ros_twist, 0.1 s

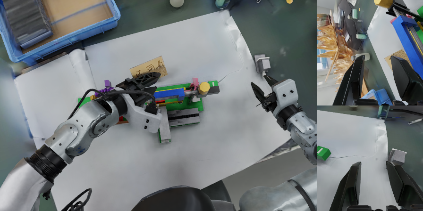R 264 -317 62, 90 15 -41, 17 -98 2, 34. L 314 -36 195, 31 -79 -53, -44 38 -81, 36. Camera 155 4 824, 17 -5 -98, -30 -95 0

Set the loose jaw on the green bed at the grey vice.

right_twist: {linear: {x: 0.004, y: -0.006, z: -0.032}, angular: {x: 0.06, y: -0.05, z: -0.22}}
right_gripper: {position: 0.033}
left_twist: {linear: {x: 0.046, y: 0.043, z: 0.006}, angular: {x: -0.15, y: 0.02, z: 0.22}}
left_gripper: {position: 0.036}
